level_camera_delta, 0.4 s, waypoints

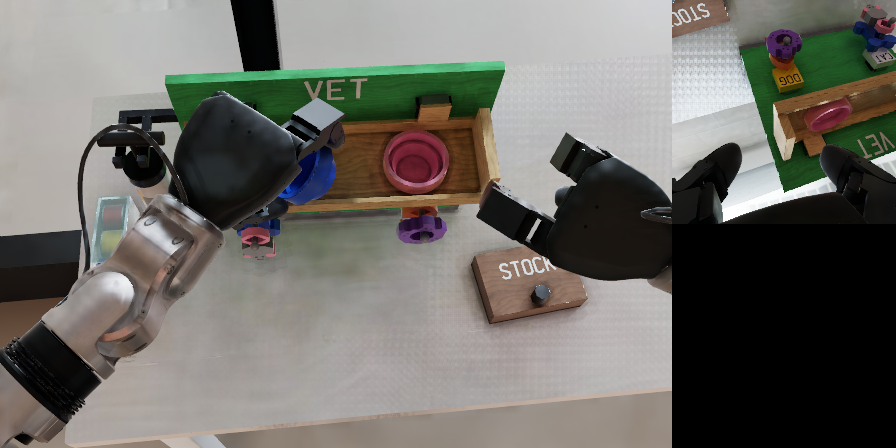R 159 519 277, -32 68 66, -94 -33 -11, 60, tips -15 47 130, -17 116 128, -47 42 59. L -25 516 298, 43 82 39, 62 -58 53, 59, tips 11 49 126, 12 119 134, 45 42 55. Camera 776, 0 90 44, 100 0 0

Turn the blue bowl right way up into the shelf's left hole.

R535511505521496467507t500501500i500499500m500500500 L475509518511512549479t500500500i500500500
